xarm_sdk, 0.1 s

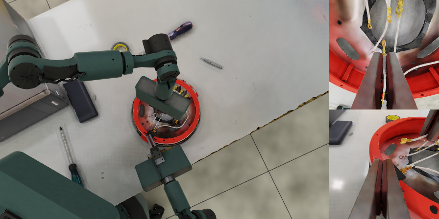R 291 -23 86, 52 74 -42, 82 -57 0, 0. L 385 -4 92, -19 0 -98, 1 -100 0, 2. Camera 277 -83 986, 13 7 -99, 49 -87 0
right.set_servo_cartesian([290.9, -23.5, 85.9, 179.6, -65.2, 55.4])
right.set_gripper_position(0)
left.set_servo_cartesian([384.5, -3.8, 91.5, -179.9, 11.1, 0.7])
left.set_gripper_position(18)

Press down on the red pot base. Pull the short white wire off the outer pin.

left.set_servo_cartesian([385.5, 27.9, 114.6, -182.7, 8.7, 0.2])
left.set_gripper_position(0)
